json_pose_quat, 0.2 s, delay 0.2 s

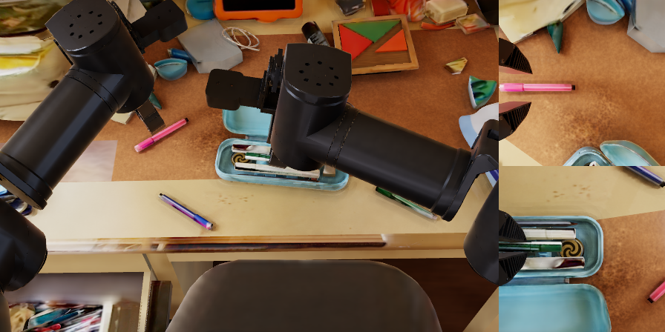R 541 8 39, 11 16 -98, 99 -14 8, 11. L 609 221 58, 9 -14 -99, -82 -58 1, 32. Camera -8 7 860, 54 5 -84, 1 -100 -5
{"right": {"position": [0.541, 0.008, 0.039], "rotation": [0.024, -0.750, -0.655, -0.091], "gripper": 0.011}, "left": {"position": [0.609, 0.221, 0.058], "rotation": [0.042, 0.885, -0.457, 0.075], "gripper": 0.032}}

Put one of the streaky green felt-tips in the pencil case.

{"right": {"position": [0.543, 0.009, 0.038], "rotation": [0.024, -0.749, -0.655, -0.095], "gripper": 0.005}, "left": {"position": [0.611, 0.219, 0.054], "rotation": [0.041, 0.887, -0.453, 0.075], "gripper": 0.025}}
